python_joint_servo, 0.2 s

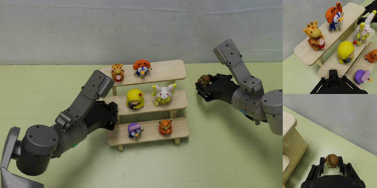R joints 24 20 -32 -69 18 31 15, 581 -109 61, 65 42 -64, 55 -84 1, 30. L joints -5 21 13 -96 -2 39 -34, 499 123 108, 61 -51 -61, -65 -76 -1, 0. Camera 121 75 905, 46 -2 -89, -4 -100 0
right.servo_j([0.412, 0.347, -0.552, -1.212, 0.322, 0.549, 0.264])
right.gripper.move(0.030)
left.servo_j([-0.087, 0.364, 0.219, -1.683, -0.029, 0.686, -0.594])
left.gripper.move(0.000)

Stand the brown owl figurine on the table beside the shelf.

right.servo_j([0.412, 0.317, -0.561, -1.119, 0.313, 0.481, 0.266])
right.gripper.move(0.000)
left.servo_j([-0.082, 0.365, 0.220, -1.679, -0.028, 0.693, -0.593])
